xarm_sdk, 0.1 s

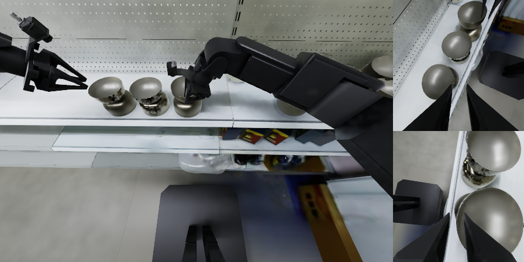R 530 55 116, 1 50 -87, 99 11 7, 26. L 504 352 205, 36 -51 -78, -90 -42 -14, 27. Base. Camera 217 24 428, 49 0 -87, 0 -100 0
right.set_servo_cartesian([530.1, 54.8, 115.8, 175.1, -29.6, 98.9])
right.set_gripper_position(223)
left.set_servo_cartesian([504.4, 352.3, 204.7, -170.1, -37.3, -71.1])
left.set_gripper_position(230)
base.move(0.0, 0.0, 0.0)

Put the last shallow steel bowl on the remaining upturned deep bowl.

right.set_servo_cartesian([521.9, 53.0, 158.1, 174.5, -29.6, 99.0])
right.set_gripper_position(236)
left.set_servo_cartesian([504.4, 352.3, 204.7, -170.2, -37.3, -71.1])
left.set_gripper_position(237)
